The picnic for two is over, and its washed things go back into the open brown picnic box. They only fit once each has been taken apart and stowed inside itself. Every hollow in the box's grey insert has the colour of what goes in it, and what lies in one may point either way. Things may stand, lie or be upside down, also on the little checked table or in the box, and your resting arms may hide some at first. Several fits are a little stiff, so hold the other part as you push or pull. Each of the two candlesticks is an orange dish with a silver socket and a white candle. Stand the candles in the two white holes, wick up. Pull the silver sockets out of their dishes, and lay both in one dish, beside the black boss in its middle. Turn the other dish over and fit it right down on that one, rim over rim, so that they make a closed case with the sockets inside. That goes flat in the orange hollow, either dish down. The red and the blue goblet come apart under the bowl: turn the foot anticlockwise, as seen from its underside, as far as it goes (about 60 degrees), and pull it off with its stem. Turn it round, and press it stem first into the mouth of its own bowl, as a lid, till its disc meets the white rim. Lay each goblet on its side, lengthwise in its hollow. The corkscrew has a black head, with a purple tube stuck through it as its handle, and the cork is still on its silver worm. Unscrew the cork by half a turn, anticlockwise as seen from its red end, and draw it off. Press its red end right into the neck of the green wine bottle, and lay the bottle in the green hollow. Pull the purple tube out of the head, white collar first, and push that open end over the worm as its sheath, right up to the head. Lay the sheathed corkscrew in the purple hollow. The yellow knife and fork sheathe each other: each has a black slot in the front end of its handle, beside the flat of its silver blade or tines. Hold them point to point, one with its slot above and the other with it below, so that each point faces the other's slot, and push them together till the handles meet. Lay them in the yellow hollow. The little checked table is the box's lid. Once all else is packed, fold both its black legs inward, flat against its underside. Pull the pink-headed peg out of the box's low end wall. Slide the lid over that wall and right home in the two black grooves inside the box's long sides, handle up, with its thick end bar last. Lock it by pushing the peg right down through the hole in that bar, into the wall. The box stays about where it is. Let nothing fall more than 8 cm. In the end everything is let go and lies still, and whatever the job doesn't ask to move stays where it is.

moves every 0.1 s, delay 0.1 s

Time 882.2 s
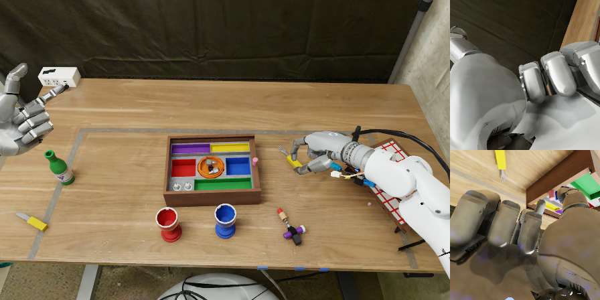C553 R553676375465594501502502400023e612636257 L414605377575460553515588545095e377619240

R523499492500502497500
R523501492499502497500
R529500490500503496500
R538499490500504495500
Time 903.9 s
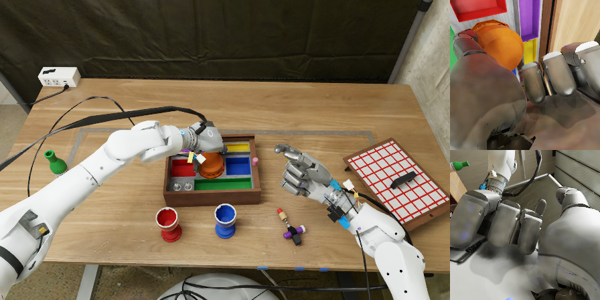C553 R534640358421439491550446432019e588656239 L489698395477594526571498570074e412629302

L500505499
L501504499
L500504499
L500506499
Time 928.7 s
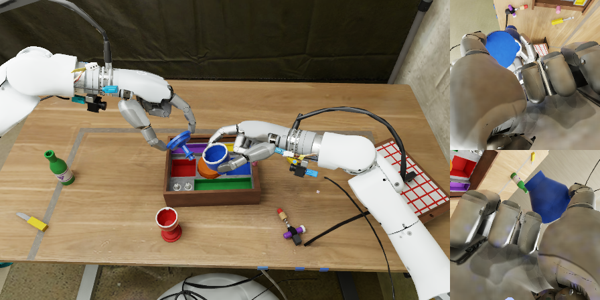C553 R500641355424546454539477411051e600643271 L477625358531588465576499565054e386605294

L504491499519504506490
L506493499518504506490
L507492499519504505490
L507492499519504505490
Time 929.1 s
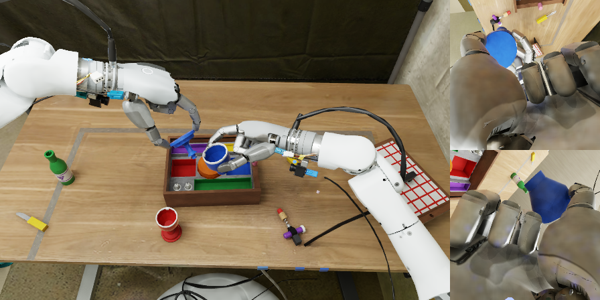C553 R500641355424546454539477411051e601643271 L479623358523596485579490560054e385603292

L508493498518504505490
L509494498518504505490
L510495498519504505490
L510496498519504506490
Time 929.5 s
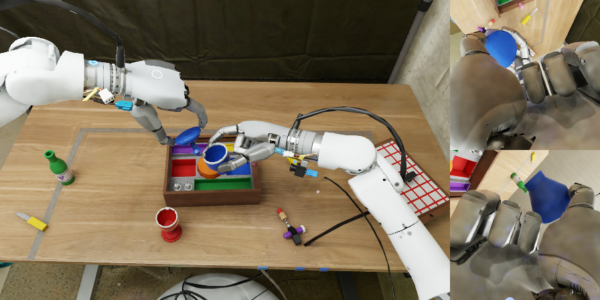C553 R500641355424546454539477411051e601643271 L482621359515598514584480551054e383602291

L511496497518504506490
L513496498517504505490
L514497498517504505490
L515501497513503504490
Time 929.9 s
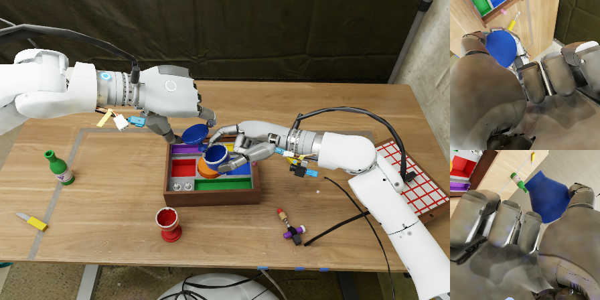C553 R500641355424546454539477411051e601643271 L486620359508593535587476542054e383602290

L515504495510503502490
L512510496506502501490
L509513496
L506511497
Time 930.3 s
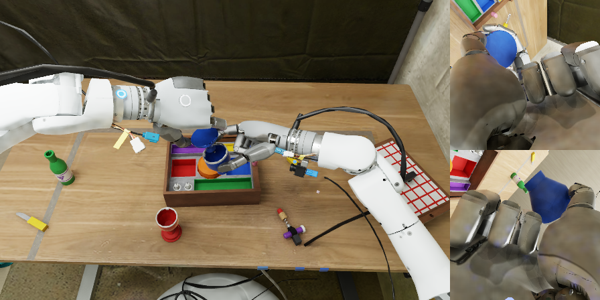C553 R500641355424546454539477411051e601643271 L491623359505587549590474535054e383604289

L505510498
L504509499
L503509498
L503508498
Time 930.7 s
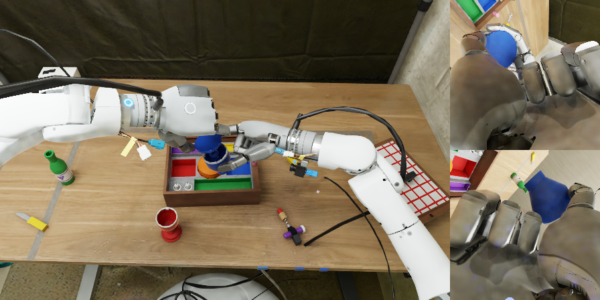C553 R500641355424546454539477411051e601643271 L492626358506587549590474535054e384607289

L503506498
L503506498
L503507499
L502505499
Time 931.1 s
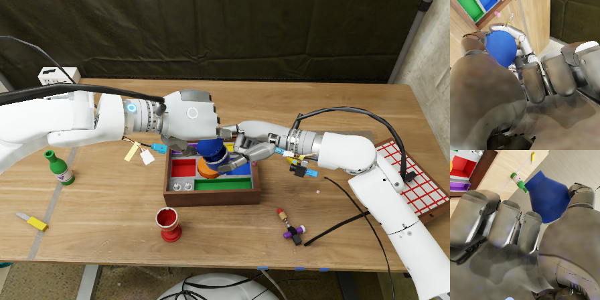C553 R500641355424546454539477411051e601643271 L493629358506587549590474535054e384608289

L502502499
hold
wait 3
L502502499501500499490
L504503498502499499490
